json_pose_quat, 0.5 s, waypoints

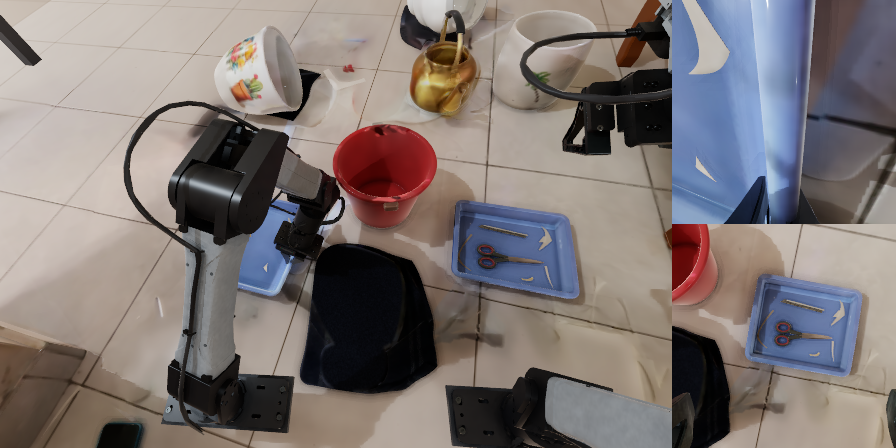R 275 -281 438, 46 -2 -89, 0 -100 2, 98. L 304 189 34, -18 41 -89, -23 -90 -37, 10. Camera -3 0 712, 51 11 -85, 6 -99 -9
{"right": {"position": [0.275, -0.281, 0.438], "rotation": [0.009, 0.972, 0.002, 0.236], "gripper": 0.098}, "left": {"position": [0.304, 0.189, 0.034], "rotation": [0.201, -0.968, 0.096, 0.115], "gripper": 0.010}}

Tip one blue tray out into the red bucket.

{"left": {"position": [0.316, 0.186, 0.048], "rotation": [0.200, -0.972, 0.086, 0.090], "gripper": 0.000}}
